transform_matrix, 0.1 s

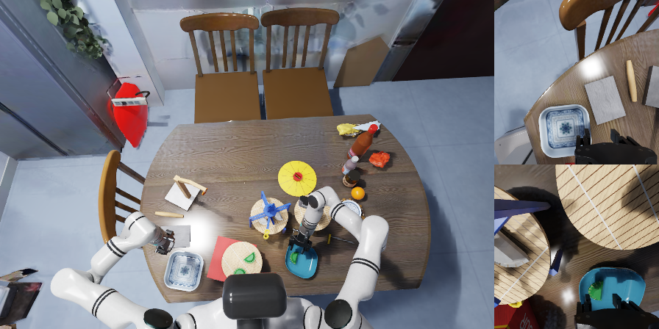R 240 -206 70, -37 16 -91, -40 -92 0, 42. L 270 295 170, 0 0 -100, 94 -33 0, 42. Camera 71 -10 1302, 42 -1 -91, -5 -100 -2
right matrix: 0.839 -0.395 -0.374 0.240 -0.362 -0.919 0.158 -0.206 -0.406 0.003 -0.914 0.070; gripper: 0.042
left matrix: 0.328 0.945 0.001 0.270 0.945 -0.328 -0.004 0.295 -0.004 0.002 -1.000 0.170; gripper: 0.042

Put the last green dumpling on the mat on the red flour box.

right matrix: 0.837 -0.402 -0.371 0.237 -0.368 -0.915 0.162 -0.203 -0.405 0.001 -0.914 0.062
left matrix: 0.328 0.945 0.001 0.270 0.945 -0.328 -0.004 0.295 -0.003 0.002 -1.000 0.170
